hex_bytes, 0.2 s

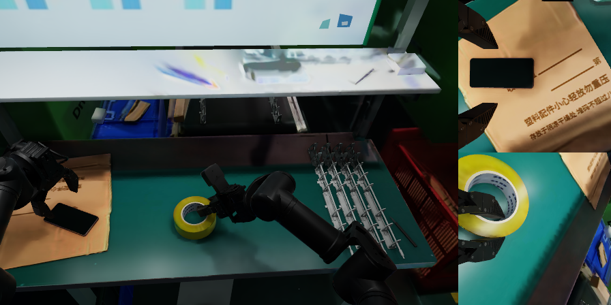R -53 879 607, -46 77 45, 69 0 72, 35. L -493 836 573, 0 100 -1, 35 1 94, 96. Camera 911, 2 72 70, 100 -3 0

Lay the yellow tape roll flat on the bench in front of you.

8038007F48077FE7EC7A57FE7FF8068008008001B3
